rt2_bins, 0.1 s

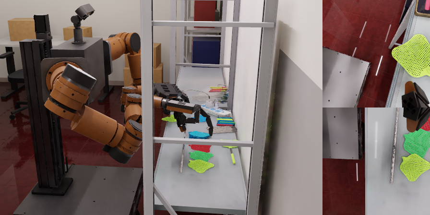R 487 -158 143, 0 0 -100, -76 65 0, 112, tips -94 -59 161, -150 -178 146, -125 -198 142, -37 -90 43, -19 -109 34. L 370 308 64, 0 0 -100, 50 87 0, 119, tips -93 57 161, -154 182 140, -131 205 137, -37 90 42, -19 109 34. Camera 508 -1777 851, -9 93 -34, 100 10 0

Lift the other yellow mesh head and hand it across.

0 128 128 128 128 128 128 66 128 128 128 128 128 128 128 128 128 128 128 128 128 128 128 128 128 128 128 128 128 56 128 128 128 128 128 128 128 128 128 128 128 128 128 128 128
